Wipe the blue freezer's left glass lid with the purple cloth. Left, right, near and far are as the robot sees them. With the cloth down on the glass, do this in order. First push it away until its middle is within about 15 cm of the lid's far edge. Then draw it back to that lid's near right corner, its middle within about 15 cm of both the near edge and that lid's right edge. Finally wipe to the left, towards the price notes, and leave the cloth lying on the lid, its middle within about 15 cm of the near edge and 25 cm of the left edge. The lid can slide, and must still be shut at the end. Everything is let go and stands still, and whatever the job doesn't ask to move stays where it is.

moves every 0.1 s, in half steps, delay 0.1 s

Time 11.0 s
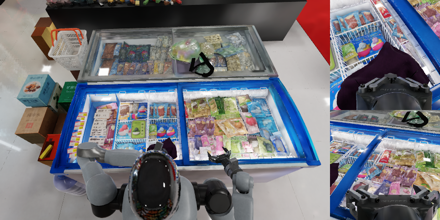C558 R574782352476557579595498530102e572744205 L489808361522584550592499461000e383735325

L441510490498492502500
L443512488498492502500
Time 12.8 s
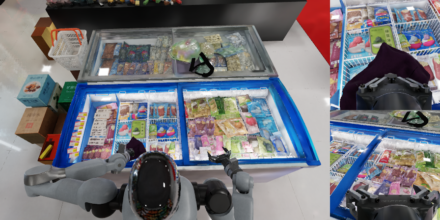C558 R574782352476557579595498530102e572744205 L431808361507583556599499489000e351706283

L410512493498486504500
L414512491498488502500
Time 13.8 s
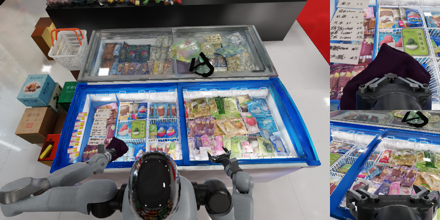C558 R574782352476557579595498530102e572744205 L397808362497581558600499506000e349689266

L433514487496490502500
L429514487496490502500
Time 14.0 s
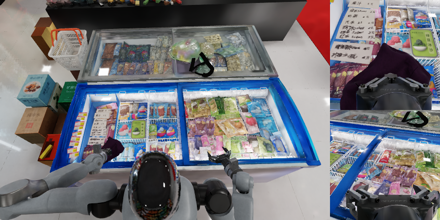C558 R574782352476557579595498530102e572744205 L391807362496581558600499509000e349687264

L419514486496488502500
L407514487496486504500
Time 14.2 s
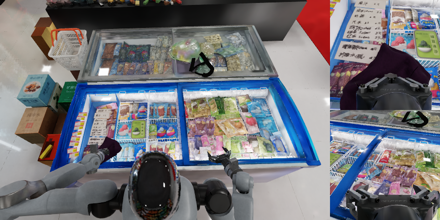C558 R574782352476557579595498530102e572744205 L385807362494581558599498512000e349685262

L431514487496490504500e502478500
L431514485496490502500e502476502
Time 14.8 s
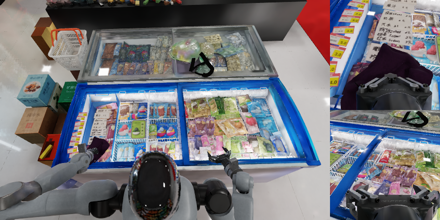C558 R574782352476557579595498530102e572744205 L365807362488581557597499522000e350680260

L427516483496490500500
L417514482496488502500
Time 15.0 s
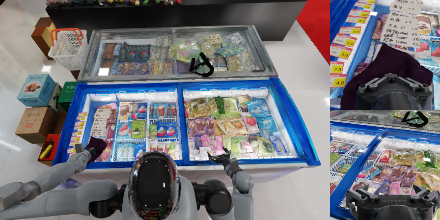C558 R574782352476557579595498530102e572744205 L360807363487581558597498525000e350679259

L430516479496490504500
L466474480496494502500
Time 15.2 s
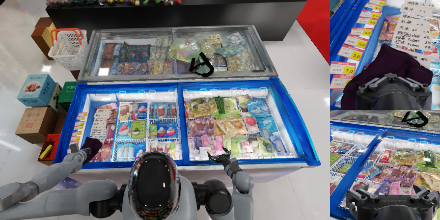C558 R574782352476557579595498530102e572744205 L353807363484580557596499528000e351678258

L486430480494496499500
L498438498e514456477
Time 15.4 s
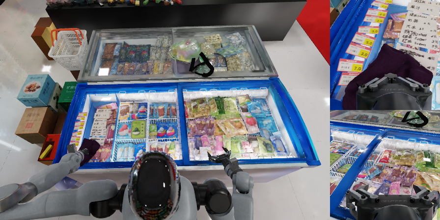C558 R574782352476557579595498530102e572744205 L350802359483583554595500530000e352674256

L507476507e506480501
L509506493
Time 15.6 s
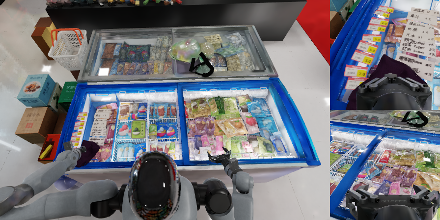C558 R574782352476557579595498530102e572744205 L351799360483582555595500530000e353672255

L504502498
hold
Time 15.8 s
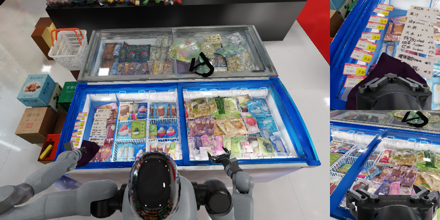C558 R574782352476557579595498530102e572744205 L351799360483582555595500530000e353671255

hold
hold
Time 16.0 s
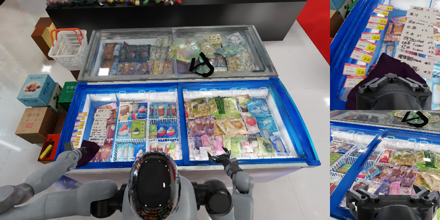C558 R574782352476557579595498530102e572744205 L351799360483582555595500530000e353671255

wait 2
L501472492500500500540
L502446484500500500540
L500430484502502502540
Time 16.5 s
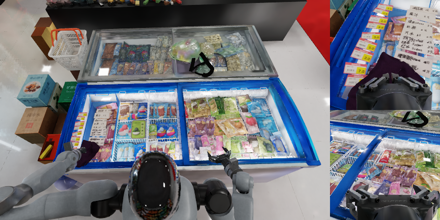C558 R574782352476557579595498530102e572744205 L351792357483582555595500530034e355666251

L504432484502502500540
L503460490500500500540
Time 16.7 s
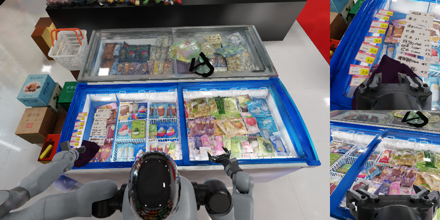C558 R574782352476557579595498530102e572744205 L351787356483582555596500529052e357663248

L502486498500500500540
L504500500500500500535
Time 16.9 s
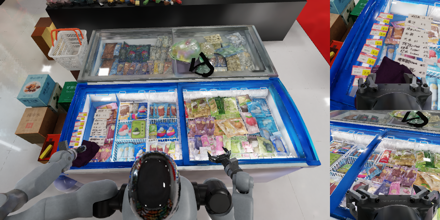C558 R574782352476557579595498530102e572744205 L351785356483582555596500529080e358661247

L502500500500500500522
L500498500500500500510
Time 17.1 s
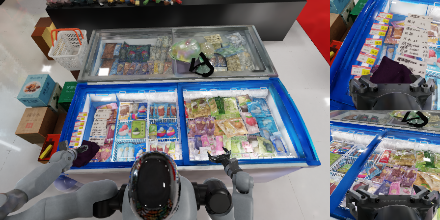C558 R574782352476557579595498530102e572744205 L351785356483582555596500529100e358661247

hold
hold
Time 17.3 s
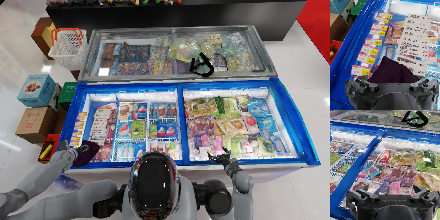C558 R574782352476557579595498530102e572744205 L351785356483582555596500529102e358661247

hold
hold
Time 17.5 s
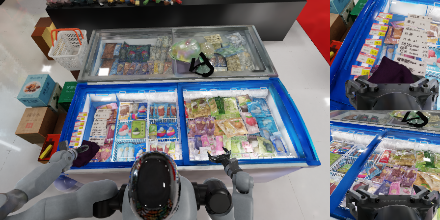C558 R574782352476557579595498530102e572744205 L351785356483582555596500529102e358661247

hold
hold
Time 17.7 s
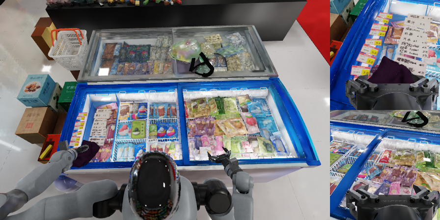C558 R574782352476557579595498530102e572744205 L351785356483582555596500529102e358661247

hold
hold
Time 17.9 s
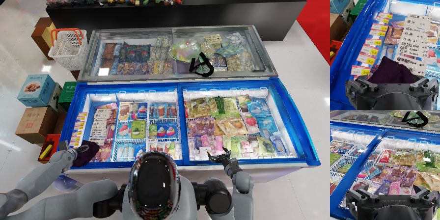C558 R574782352476557579595498530102e572744205 L351785356483582555596500529102e358661247

hold
hold
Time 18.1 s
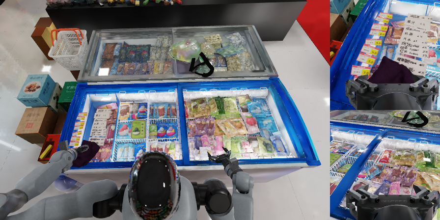C558 R574782352476557579595498530102e572744205 L351785356483582555596500529102e358661247

hold
hold
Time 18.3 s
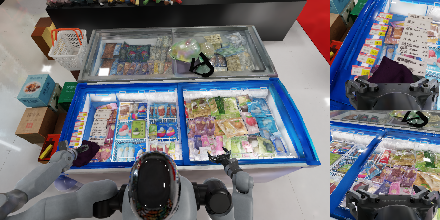C558 R574782352476557579595498530102e572744205 L351785356483582555596500529102e358661247

hold
hold
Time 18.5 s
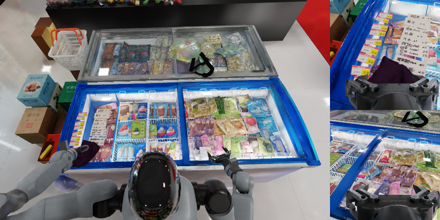C558 R574782352476557579595498530102e572744205 L351785356483582555596500529102e358661247

done
